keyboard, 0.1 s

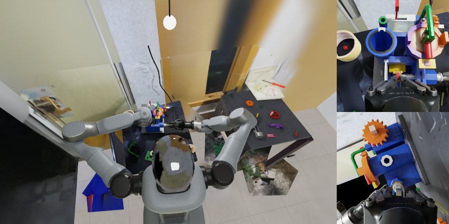R -28 1161 636, -100 3 6, 1 92 -38, 24. L -157 1133 631, 2 93 36, 100 -3 2, 8. Camera 1247, -2 84 54, 100 2 0

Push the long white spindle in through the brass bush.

R> d1 L> x8
